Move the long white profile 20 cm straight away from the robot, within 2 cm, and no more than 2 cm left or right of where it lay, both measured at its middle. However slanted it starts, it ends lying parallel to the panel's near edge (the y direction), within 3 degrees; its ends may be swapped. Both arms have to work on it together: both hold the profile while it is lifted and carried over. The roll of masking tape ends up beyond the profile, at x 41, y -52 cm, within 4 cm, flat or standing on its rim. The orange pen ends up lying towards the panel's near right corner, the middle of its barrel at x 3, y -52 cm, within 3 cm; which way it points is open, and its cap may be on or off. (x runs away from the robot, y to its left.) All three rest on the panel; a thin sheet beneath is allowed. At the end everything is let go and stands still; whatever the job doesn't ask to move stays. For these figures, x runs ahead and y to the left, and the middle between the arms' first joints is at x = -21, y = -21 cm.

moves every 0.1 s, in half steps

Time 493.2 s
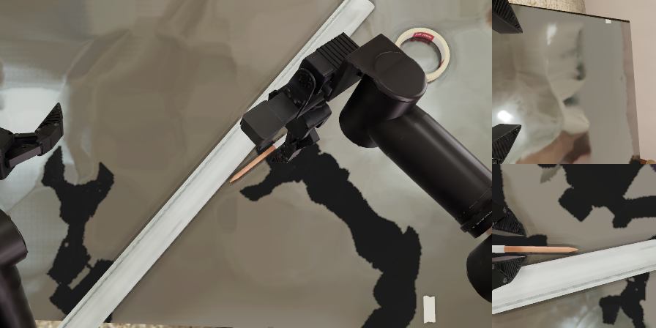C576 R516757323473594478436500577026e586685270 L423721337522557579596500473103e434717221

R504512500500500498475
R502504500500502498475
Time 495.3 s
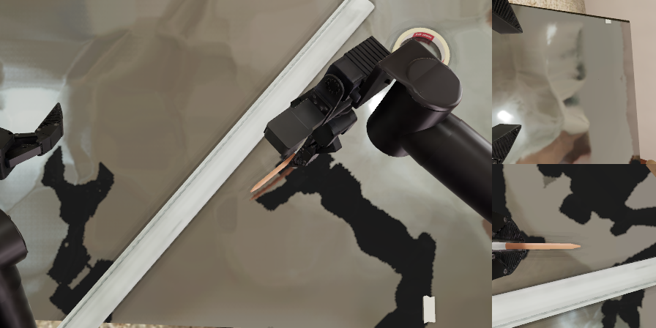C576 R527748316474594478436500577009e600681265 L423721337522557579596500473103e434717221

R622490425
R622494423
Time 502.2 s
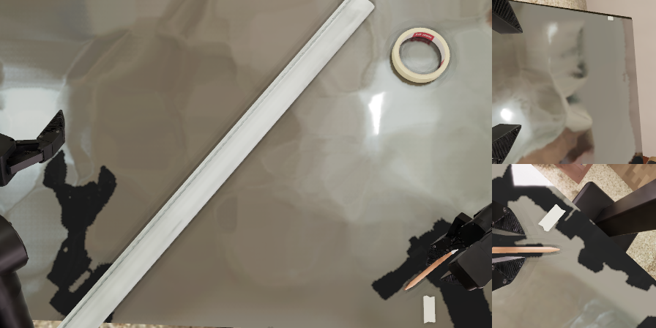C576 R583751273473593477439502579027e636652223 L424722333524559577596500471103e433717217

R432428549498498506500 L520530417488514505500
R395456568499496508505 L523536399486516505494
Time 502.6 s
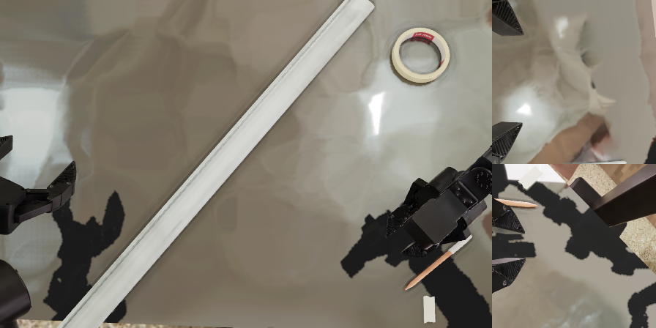C576 R563745284470591473437502578032e630666234 L430728314530566569592500460099e429715200

R372498577499496510514 L526542388483516507500e480468396
R372498575497496510523e417584586 L522540389483516509500
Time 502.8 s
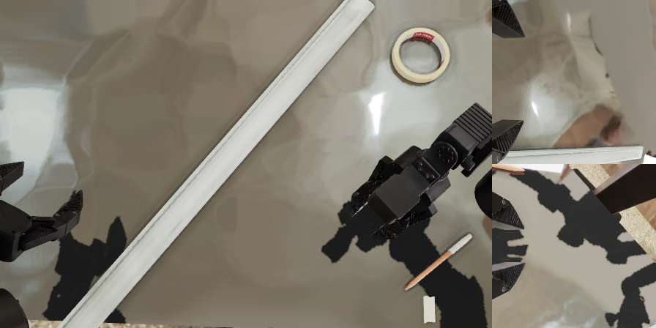C576 R550746292468590471436501577044e623675243 L433732304532570564589500455096e428712190

R374500573495496508517e407570587 L524542387483516507500
R374498575495496508524 L526540388485516509500
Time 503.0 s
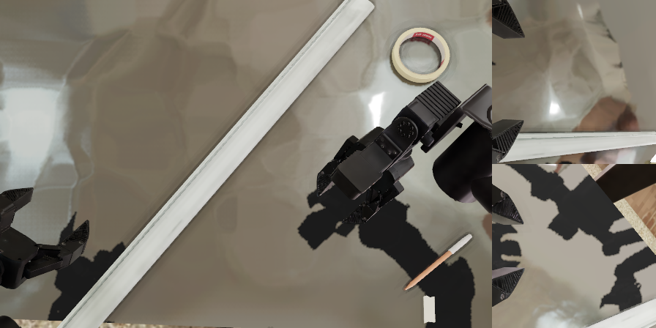C576 R541746297466589469435501576054e616681249 L435734296533573560587501451096e427709183

R376498575497496508517 L527542384483514509500
R376498573497496508523 L527542384483514507494
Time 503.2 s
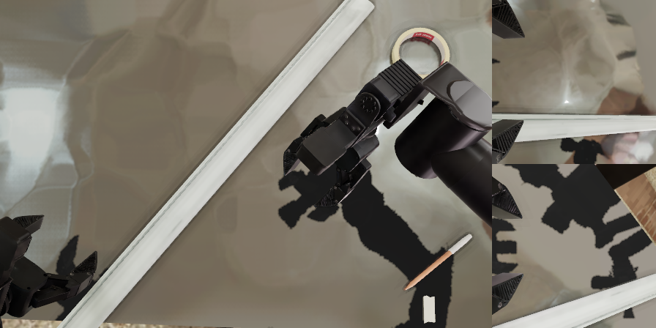C576 R525747306464587467434501575070e602685260 L439739282534578553583501444095e430702170

R376498571495494508516 L526540386483514507494
R383498570496496506519 L524538393485512507494e498410412
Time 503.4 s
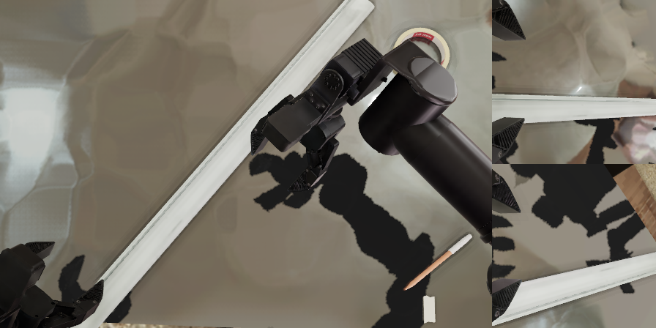C576 R513747313462585465432500574081e589685268 L441742272535580548580501440091e432694160

R389498568496496506513e374470571 L521534403487512507500e490406423
R418498550498496504508e402464553 L512526425487510507500
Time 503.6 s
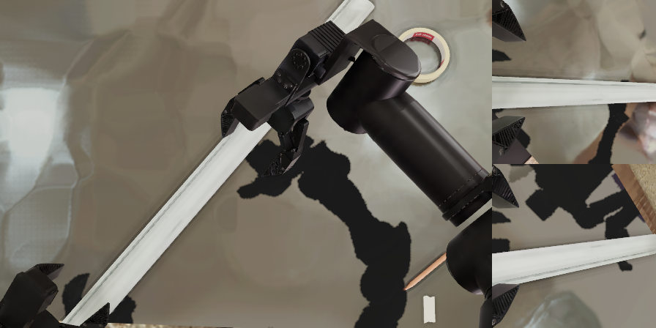C576 R502747318461584462431500572090e578683274 L443745264534583544578501437089e431686154

R449498538 L510518449490506503500
R476496520 L508508477
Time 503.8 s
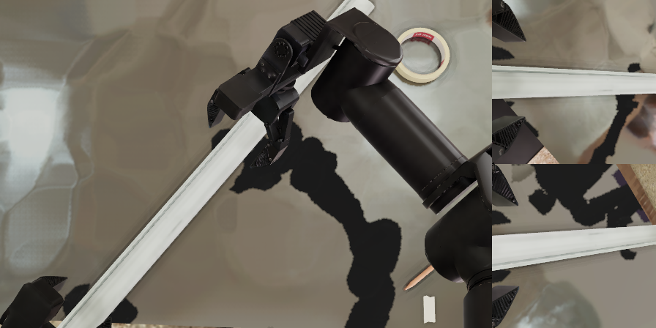C576 R498747321461584462431501572092e572681277 L444747260535585541577500436089e431682151

R489496507 L503502490e490486493
R500498504 Le490492497
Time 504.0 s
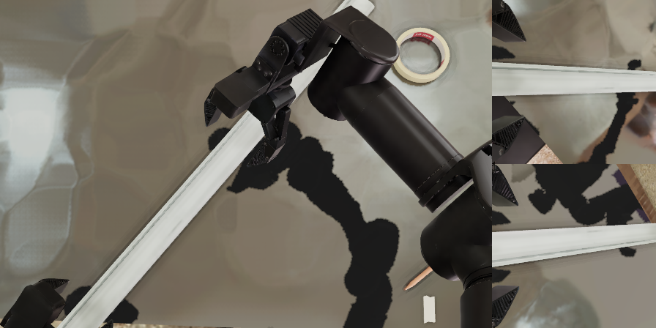C576 R497747321461584462431501572092e571681277 L444747259535585540577499436089e430681151

R500498504
R500498504
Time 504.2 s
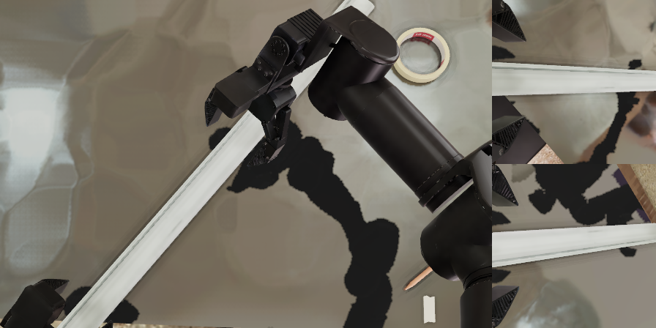C576 R498747321461584462431501572092e571681277 L444747259535585540576499436089e430681151

R498496504
hold
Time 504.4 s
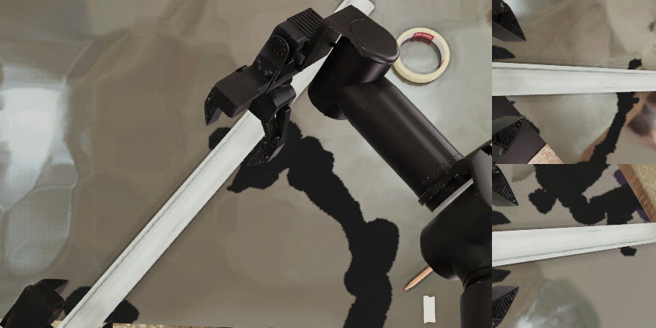C576 R497747322461584462431500572092e571680277 L444747259535585540576499436089e430681151

hold
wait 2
R496518502 L500518500
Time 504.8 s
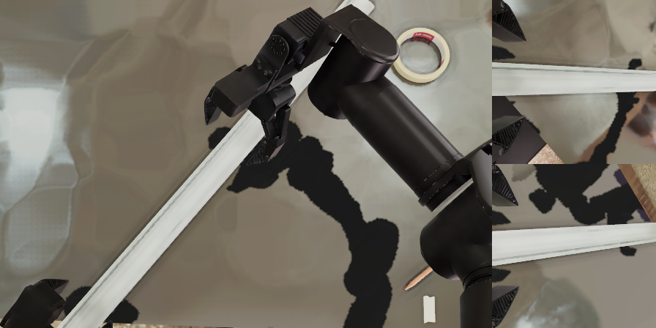C576 R497747322461584463431500572092e570680277 L444747259534585541576500436089e430681151

R494534506 L500536500502498502500
R496544502498500500495 L502546498500498500494
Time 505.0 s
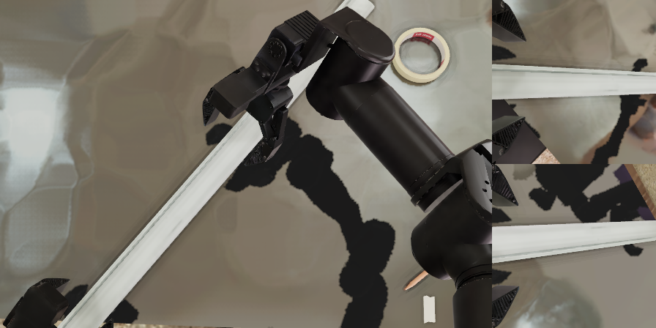C576 R496751322461584463431500572092e567681278 L444751259533585541577501436089e430681151

R498546500498500500495 L504548494498498498494e482496505
R500534500498502500489 L502534498498498500489e472492504
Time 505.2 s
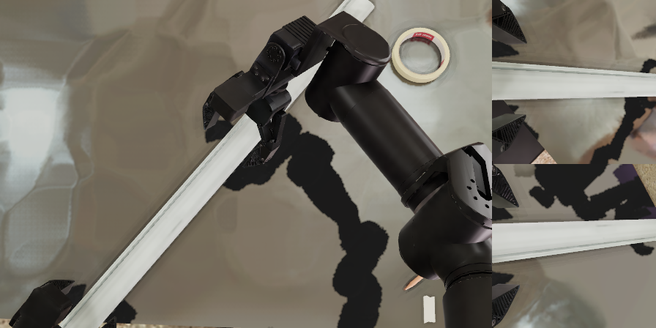C576 R496755323460584462431500572088e563681278 L444755259533585542578501437084e429681151

R502522500498502500491 L502524494498502500492
R502512498500500500460 L504510498500502500460
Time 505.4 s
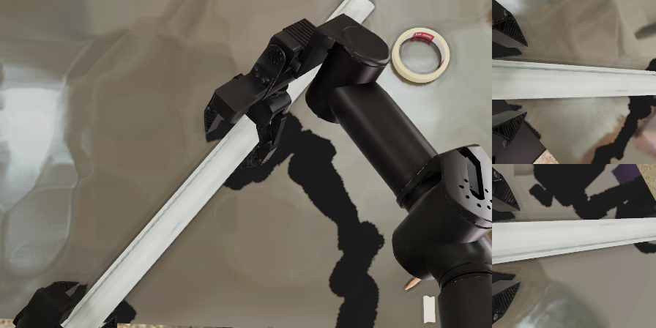C576 R496757323460583462431500572078e562681278 L444757259533585541577501437074e427680151

R500504498500500498460e502492504 L500506498500500500460
R500502498500500500460e504492504 L502502500500500500460
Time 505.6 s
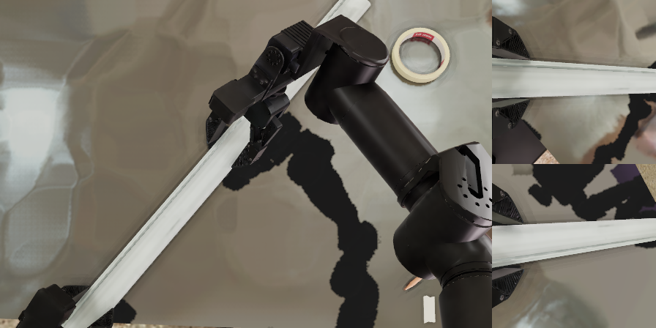C576 R495757322460583462431500573056e562680278 L444757259533585542577501436051e427680151

R508504503500498498460 L500502498500500500460
R506502502500500498460 L502502498498500498460
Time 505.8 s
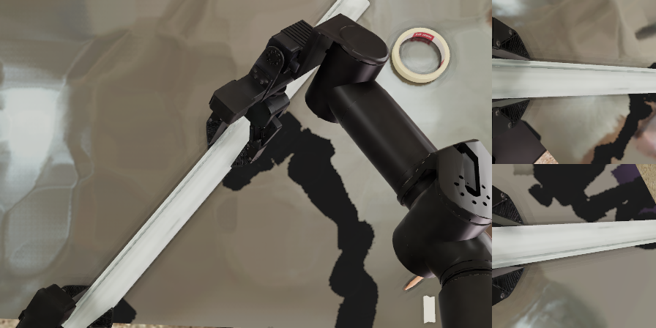C576 R495757322460583462430500572052e562680278 L444757259533585542577501437050e427680151

R504502502500502498460 L502502498498500498460
R504502502500502498460 L502502498500500500460
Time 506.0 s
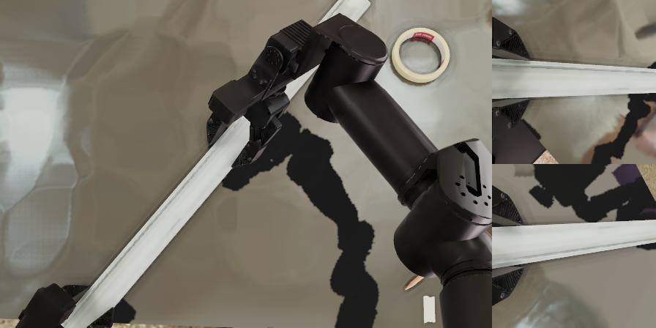C576 R496757322461584462430500572052e562680278 L444757259533585542577501436050e427680151

R504490502 L500490498
R504480502 L500478498
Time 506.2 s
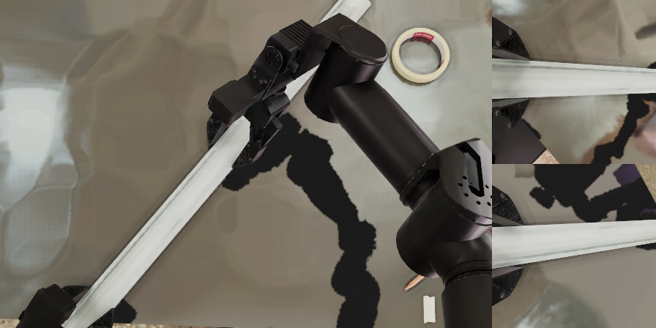C576 R496756322461584461430501572052e563680278 L444756259533585541577501436050e427680151

R502466502 L500466500e478484498
R500458504 L498460500e476482498
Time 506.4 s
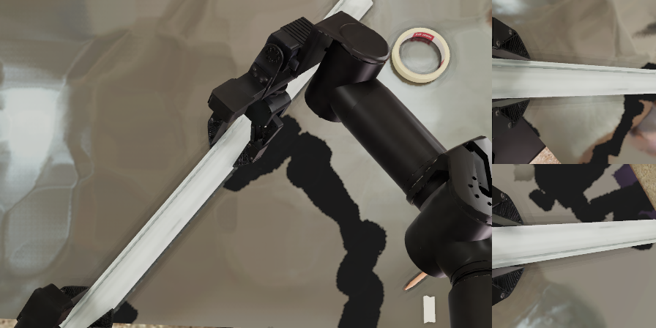C576 R496753321462584461431501572052e566679278 L445752259534585541578500437050e425679151

R500470506 L496474502
R500486506 L498490502
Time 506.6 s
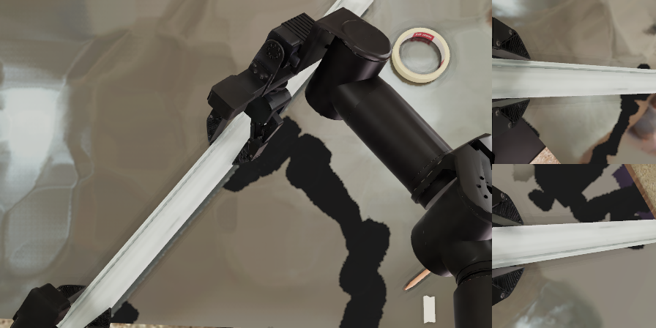C576 R496752322461584462431501572052e567679278 L444750259533585542577501437050e424678151

R500492504
R500492504
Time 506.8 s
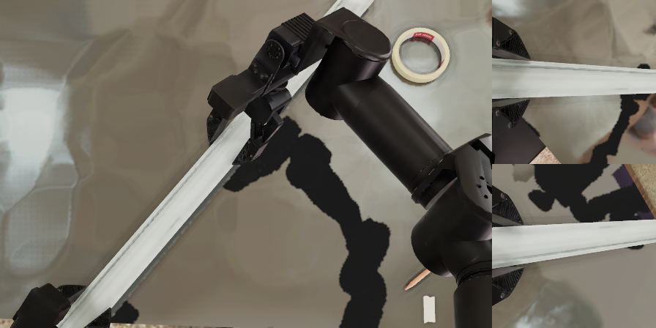C576 R496751322461584462431501572052e567679278 L444750259533585542577501437050e424678151

R500494504
R500494504
R500494504
R500496504
R500496504
R500496502
R500496502
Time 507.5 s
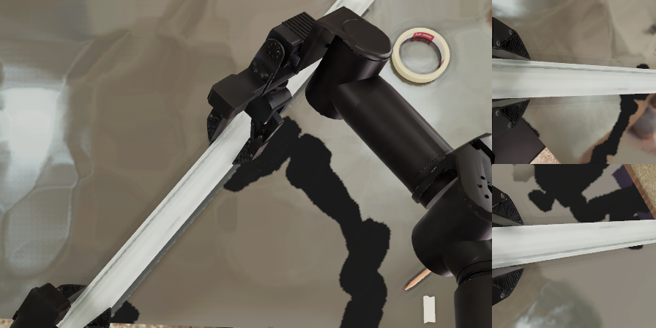C576 R496751322461584462431501572052e567679278 L444750259533585542577501437050e424678151

R500498504
hold
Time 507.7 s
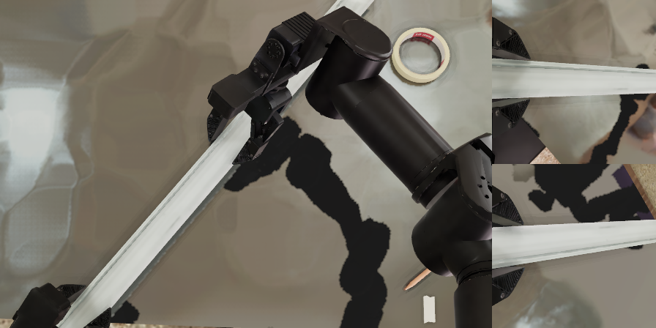C576 R496751322461584461431501572052e567679278 L444750259533585542577501437050e424678151

hold
hold
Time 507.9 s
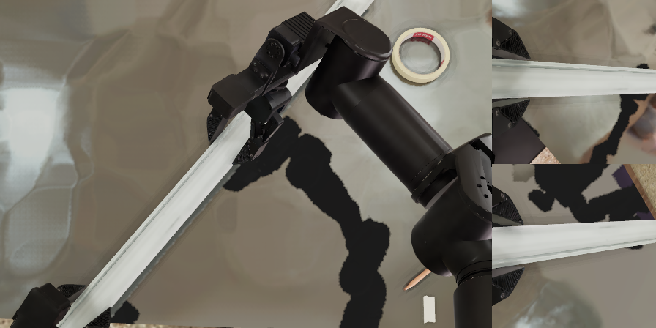C576 R496751322461584461431501572052e567679278 L444750259533585542577501437050e424678151

hold
R506492506502504502490 L495496512500504500490
R511488511502510502490 L490492525500510500490
